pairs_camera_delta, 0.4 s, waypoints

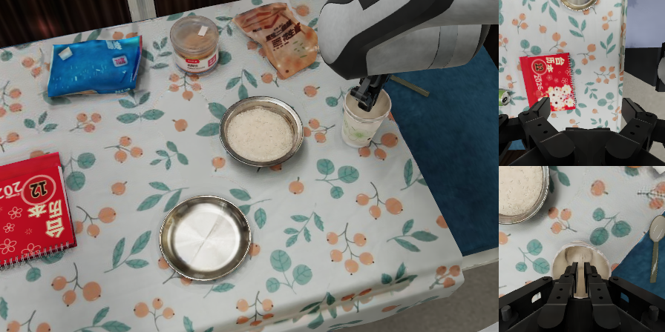R 189 -107 884, -2 49 87, 58 -71 41, 9. L -299 24 562, -3 50 87, 23 85 -48, 85. Camera 814, 1 -49 -87

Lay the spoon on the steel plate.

R: position x=+5 y=-15 z=-24 rotation rx=-0.4 ry=+0.6 rz=+0.1 grip=-1
